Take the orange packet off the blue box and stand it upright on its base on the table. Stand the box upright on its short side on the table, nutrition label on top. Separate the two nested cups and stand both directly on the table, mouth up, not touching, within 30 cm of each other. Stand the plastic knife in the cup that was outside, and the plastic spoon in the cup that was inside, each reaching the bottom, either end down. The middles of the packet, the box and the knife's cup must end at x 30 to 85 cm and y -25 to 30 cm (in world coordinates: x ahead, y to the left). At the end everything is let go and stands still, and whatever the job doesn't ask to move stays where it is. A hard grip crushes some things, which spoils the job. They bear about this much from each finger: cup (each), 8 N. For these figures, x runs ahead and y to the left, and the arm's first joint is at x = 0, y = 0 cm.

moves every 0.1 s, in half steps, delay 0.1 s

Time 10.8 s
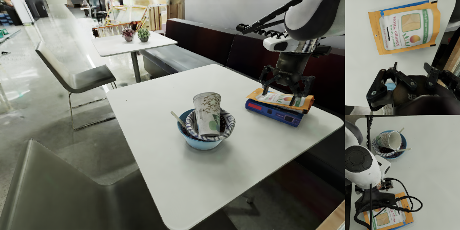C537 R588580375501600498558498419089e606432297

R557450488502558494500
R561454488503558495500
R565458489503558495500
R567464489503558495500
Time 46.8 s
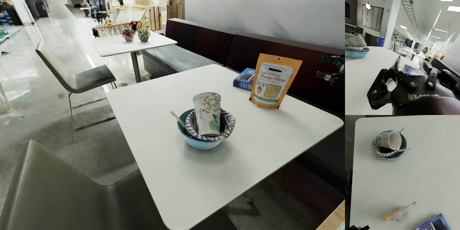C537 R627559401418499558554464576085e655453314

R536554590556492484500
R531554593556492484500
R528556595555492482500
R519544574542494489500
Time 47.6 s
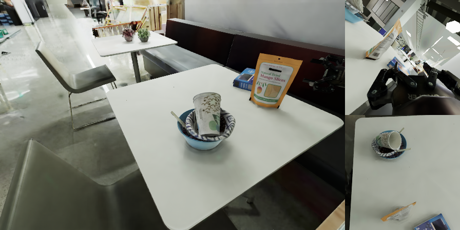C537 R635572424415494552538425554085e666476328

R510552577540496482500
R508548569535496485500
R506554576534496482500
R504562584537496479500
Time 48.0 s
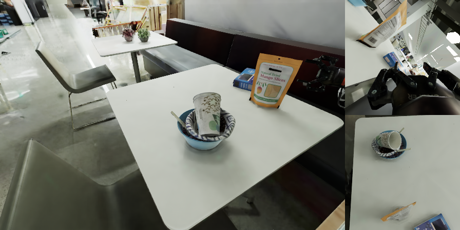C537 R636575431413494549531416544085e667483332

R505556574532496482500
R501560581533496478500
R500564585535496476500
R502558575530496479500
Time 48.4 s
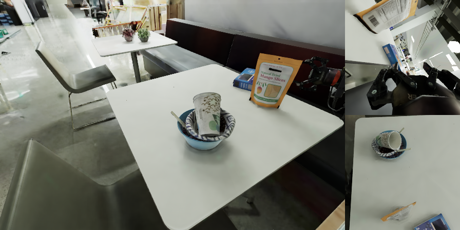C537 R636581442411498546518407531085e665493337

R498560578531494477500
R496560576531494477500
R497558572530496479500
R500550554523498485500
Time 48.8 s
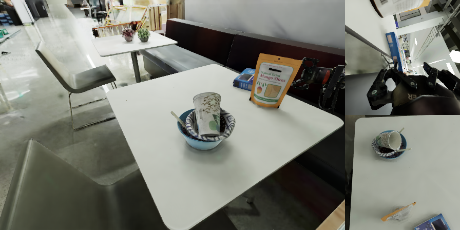C537 R634586452410503542506402520085e662502342

R500546546520498487500
R502542540520498489500
R502540538518498488500
R501538535517498490500
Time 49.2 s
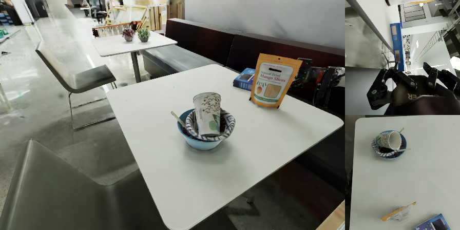C537 R633589457409506541499401513085e660508344

R500538531515500492500
R501538527515500492500
R501536525512500493500
R502536523512500493500
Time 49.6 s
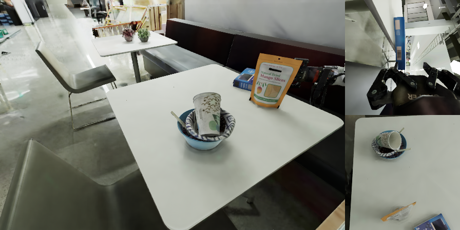C537 R633591461409508540496400509085e658512346

R503534521512500493500
R502532517510500494500
R503530511509502498500
R504528507506502500500
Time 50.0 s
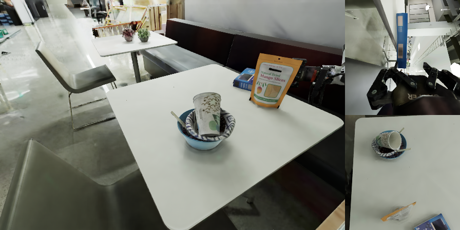C537 R632592463408509539493400506085e656516347

R505526503506502500500
R505524503506502500500
R503524503
R501520502
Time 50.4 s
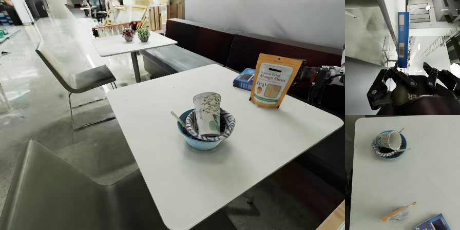C537 R633593464409509540492400505085e656517347

R501516502
R501508502
hold
R502494501
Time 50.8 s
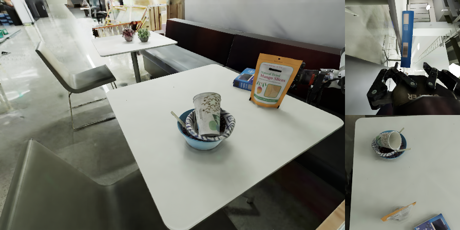C537 R633596464409508541492400503085e656521346

R501494498
R499494498
R499496496
R499496496
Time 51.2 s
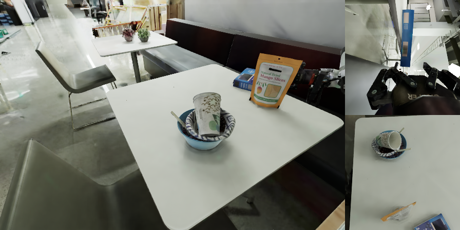C537 R633595464409508541492400503085e656521346

R499496496
R499496496
R499496496
R499496496
R499496496
R499498496
R497498495
R497498495
R499500496
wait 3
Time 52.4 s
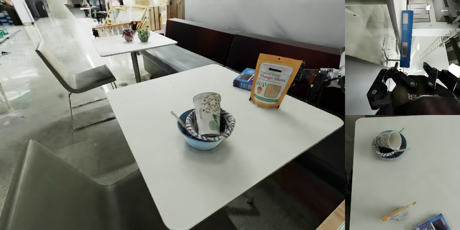C537 R632595464409508540492400503085e656520346

hold
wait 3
R478502513
R463502521
R460502524
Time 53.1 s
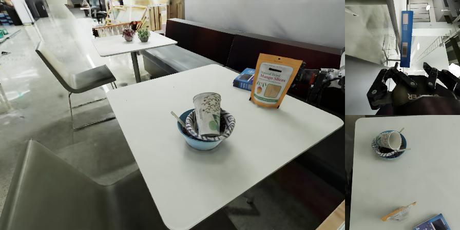C537 R632595464409508540493400503085e655520347

R455504529
R460506533
R466506532
R478506529498506499500
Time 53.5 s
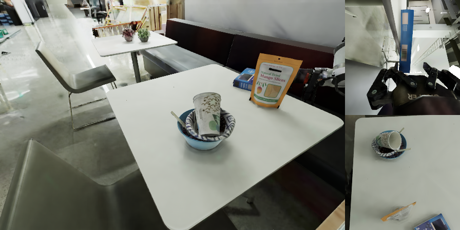C537 R625595465408508538492400503085e653520348

R482506528498506501500
R484506527498508501500
R484506529498508501500
R481506530499508502500
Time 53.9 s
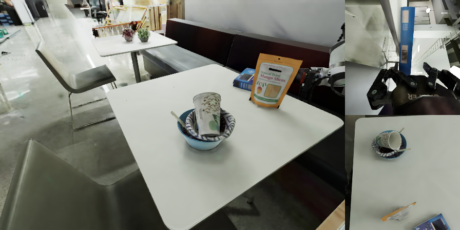C537 R623595466408509537492400503085e652520349

R480506530499508502500
R482506528499508502500
R487506525499508502500
R494506523499508504500
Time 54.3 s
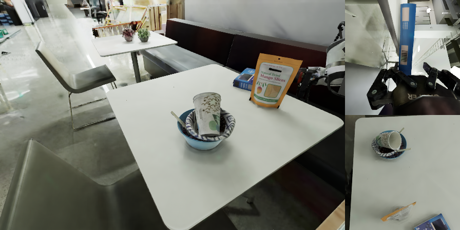C537 R620595468408509537491400503085e651520349

R498506522499508504500
R498506522499508504500
R498506522499508504500
R499506520499506502500
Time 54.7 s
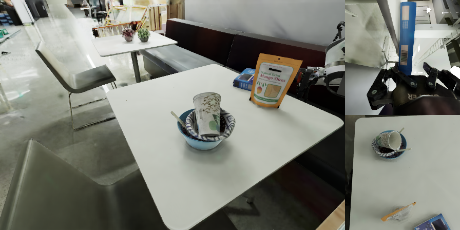C537 R620595469408509538492400503085e651520350

R498506514499504502460
R501504511500504500460
R504500509500502500460
R505498505500500500460
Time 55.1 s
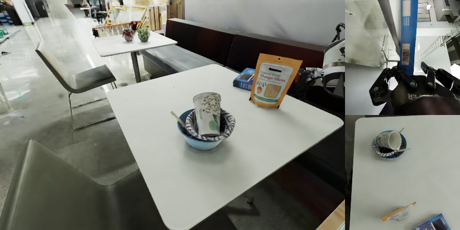C537 R619597470409509540492400504064e650521350

R503498503500500500460
R500498500502498501460
R499498498502498501460
R497498497500498500461
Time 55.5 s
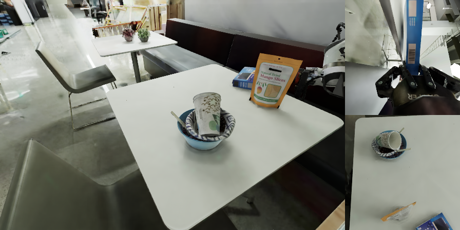C537 R620596471409509541492400504039e650522350

R497500495500498500461
R499500496500498500461
R499500496
R499498496
R499498496
R499500496
R499498496
R499500496
R499500496
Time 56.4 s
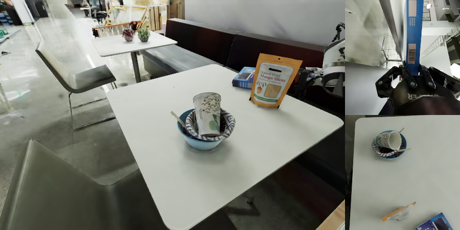C537 R619596471409508541493400504039e650522350

R501500496
R501500496
R501500496
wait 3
R500480500502500499490
R496458501504498499490
R477434510517494492490
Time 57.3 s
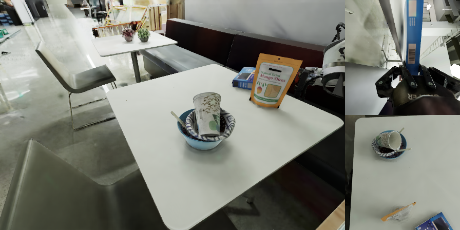C537 R619596471409508540492400504039e650522350

R458416518528488487490
R436410522540484482490
R421410522546482477490
R418416521549482478490
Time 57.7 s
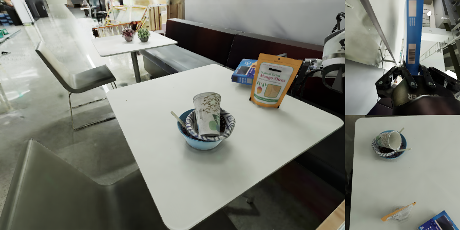C537 R613583475407508535487402487039e648517351

R418420519549482478490
R421426516551482479490
R424428515551482479490
R424432513553482479490
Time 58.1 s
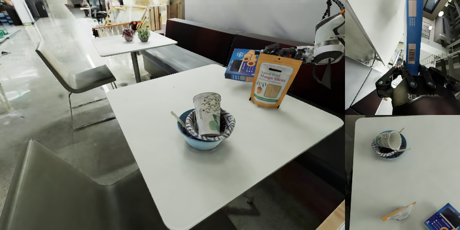C537 R601571477404510528480409463039e643511354

R425434511553482481490
R421438508555480482490
R420442503554480484490
R419446499556480484490
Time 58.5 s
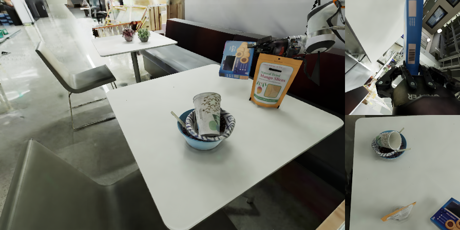C537 R590562478403512520478423440039e639507355

R418450496556480484490
R417456492556480486490
R416462490556478486490
R413470485556478486490
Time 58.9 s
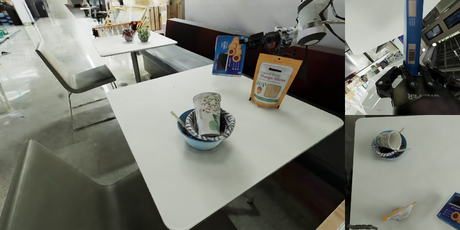C537 R578556477402514513481442421039e634504357

R412474480557478488490
R411482478557478488490
R410488474556478490490
R409500467555478490490
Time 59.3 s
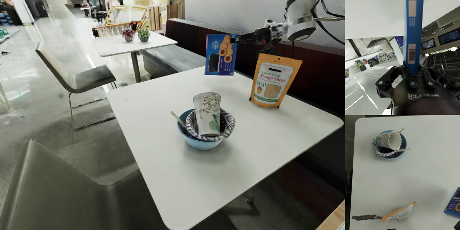C537 R566554475402517506488462408039e630503358

R412506466553480489490
R433506473541486493490
R444510479537490493490
R453512483533492492490
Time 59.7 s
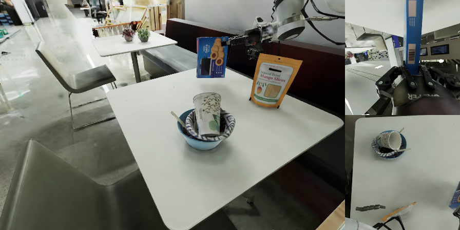C537 R554555469402519498499484401039e626501358

R457514484531492494490
R466510489524496494490
R472512495520498495490
R480516499516500496490
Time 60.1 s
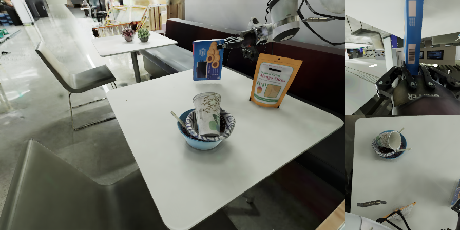C537 R549557467402521495504494400039e624501359

R484518500514502495490
R485514502511502497490
R486516505511502497490
R488518505511504497490
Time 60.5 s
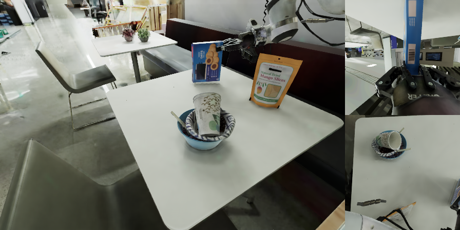C537 R548559466403522494505495400039e624501359

R490522508509504498490
R490524508509504498490
R490520508509504498490
R491514510509504498490
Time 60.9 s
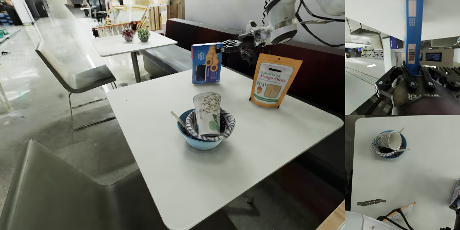C537 R548561465403522494505496400039e624501359

R491510512509504498490
R491506512509504498490
R491506512509504498490
R491506512509504498490
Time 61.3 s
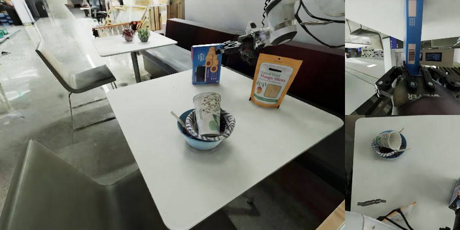C537 R548562466403522495504496400039e624502359

R489504509509502498490
R492502506506502500490
R495502503
hold
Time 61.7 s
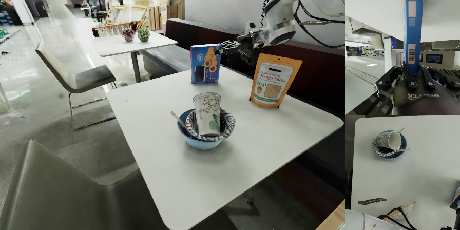C537 R547563467403523496504500400039e623502359

hold
hold
hold
R501500498498500501540
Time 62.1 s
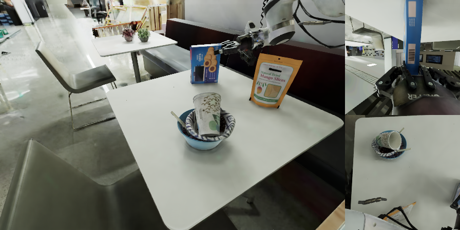C537 R547563467403523497503500400039e623502359

R501500498498500501540
R501500498498500501540
R502498501499500502533
R504496501500502500525
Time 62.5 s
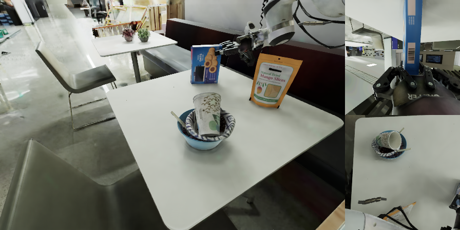C537 R546563467403523496504500400064e623502359

R503494503500502500516
R502494501500500500508
R500494500
R498494499
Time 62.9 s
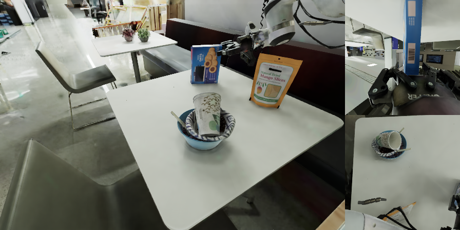C537 R547563467403523497503500400080e623502359

R498496499
R500496500
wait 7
R527494499
R552486500
R577478500
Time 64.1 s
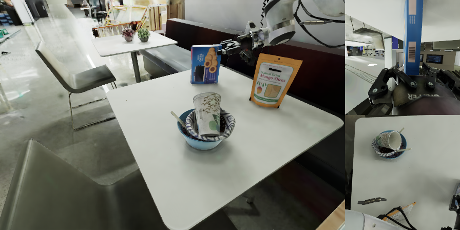C537 R548562467403523497503500400080e625501358

R591474500
R588472497499498498508
R576472496499498496508
R517464490505498481506
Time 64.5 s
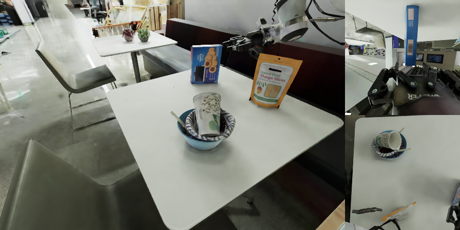C537 R560558468402522498502501400085e628499358

R464456486513500468500
R417448478518500455500
R394446471523502446500
R396452462524500442500
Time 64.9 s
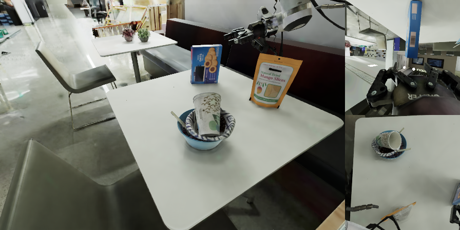C537 R556550469405531501501507400088e627490356

R415462454524500442500
R451482458519500453500
R463490455516502455500
R463492455519502453500
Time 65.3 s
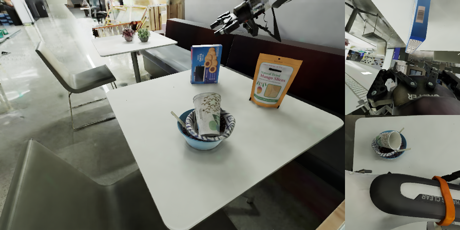C537 R540540466414551505505519402088e617472350

R475500462512502464500
R467494454515500461500
R464492449518498457500
R461494438523496452500
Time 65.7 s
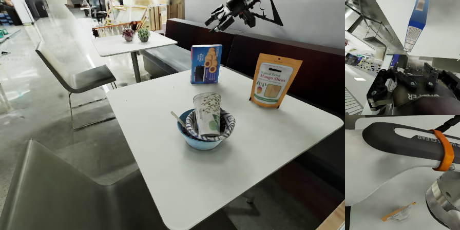C537 R533537461426566510512527404088e609461343

R455490428526494449500
R458494418526490449500
R466496410526488449500
R478502405526486451500
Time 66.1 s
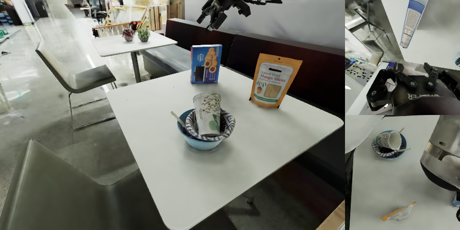C537 R524535451442580515525535410088e602452334

R485508401525484453500
R491514396525482455500
R494518393524482457500
R498514415519486468500
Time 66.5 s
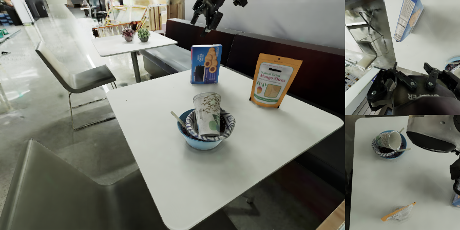C537 R521536440457588519540538417088e598445325

R500516415518484472500
R503518412518482472500
R502518422517484474500
R499520413517482474500
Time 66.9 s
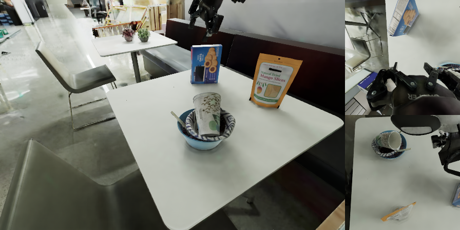C537 R520539427470593523555537425088e596440316

R498520406517480474500
R500520409517480476500
R501522405515478477500
R501524403515476477500
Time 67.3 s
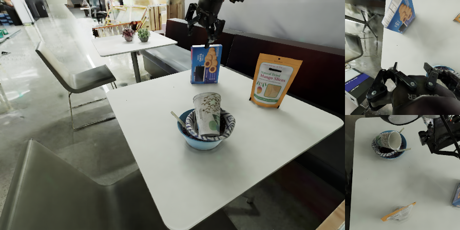C537 R520542416478594525566533433088e596437310

R501524403514476479500
R502524401516476479500
R502526399513474481500
R501526397513472481500
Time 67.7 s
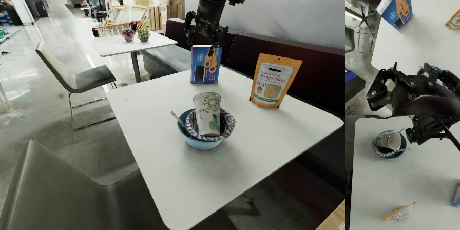C537 R521546402487595528579527444088e597434302

R498516423511480489500
R497516420511480489500
R498520417512478487500
R496526406510474484500
